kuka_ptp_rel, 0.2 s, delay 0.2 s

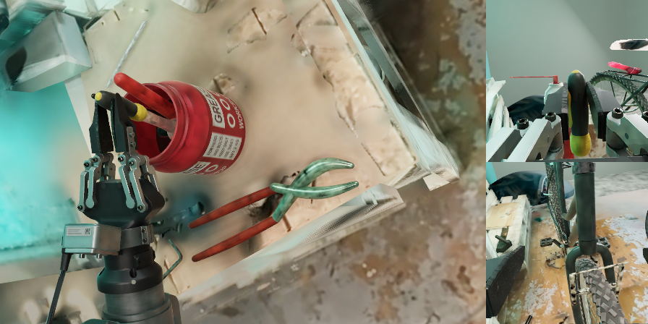R joints -100 62 72 132 41 -32 -25, 423 -333 230, 92 26 -28, 26 -97 -3, 100. L joints 83 -34 -25 -111 -42 -24 -23, 543 382 246, 98 2 19, 3 -100 -3, 16. Camera 457 -8 689, 5 47 -88, 1 -88 -47

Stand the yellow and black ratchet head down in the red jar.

L: PTP_REL {A1 -0.63, A2 -0.74, A3 0.87, A4 0.96, A5 0.73, A6 -0.49, A7 0.18}
L: GRIP(0.0)
